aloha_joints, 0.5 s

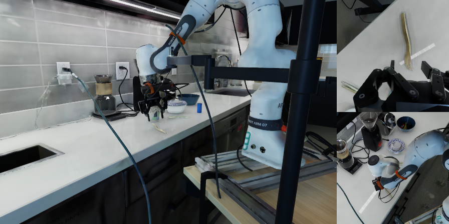R joints 1 17 39 -133 -25 137 66, 382 307 51, -2 -14 -99, 10 98 -14, 64. Camera -613 651 330, 90 -37 -23, -38 -92 0
[0.020, 0.295, 0.675, -2.317, -0.435, 2.394, 1.146, 0.73]

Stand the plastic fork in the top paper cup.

[0.087, 0.382, 0.632, -2.271, -0.543, 2.351, 1.228, 0.37]
